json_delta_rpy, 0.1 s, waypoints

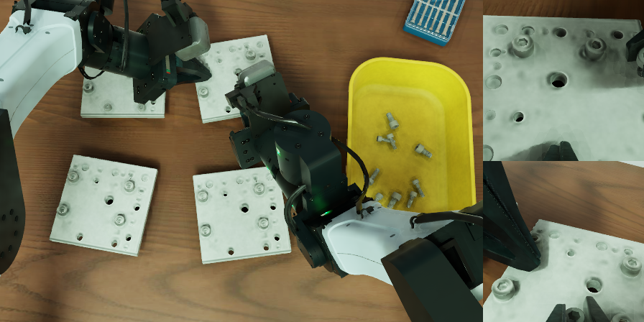R 441 -12 70, 81 44 -39, 48 -88 1, 9. L 478 49 48, 7 -79 -61, -99 -13 6, 0. Camera 142 4 712, 30 -2 -95, 0 -100 2

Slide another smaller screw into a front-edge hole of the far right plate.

{"right": {"position": {"x": -5.9, "y": 9.4, "z": 2.5}, "rotation": {"roll": 0.7, "pitch": -0.3, "yaw": 1.9}, "grip": 0.02}, "left": {"position": {"x": -4.0, "y": 4.4, "z": -15.9}, "rotation": {"roll": 1.9, "pitch": 1.3, "yaw": 0.3}}}
